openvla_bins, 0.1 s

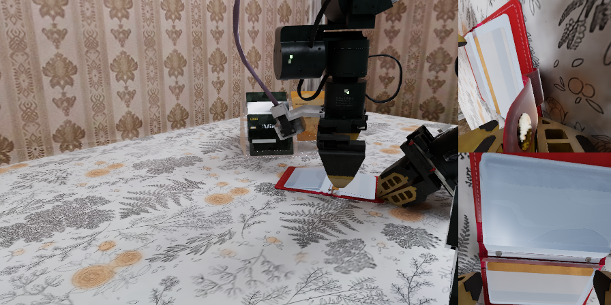R 170 22 583, 3 94 34, 26 -33 91, 86. L 224 56 538, -60 53 60, 56 82 -16, 0. Camera 228, 0 -95 -30

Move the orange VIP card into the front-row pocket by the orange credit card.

128 128 129 127 130 129 230 128 128 128 128 128 128 0
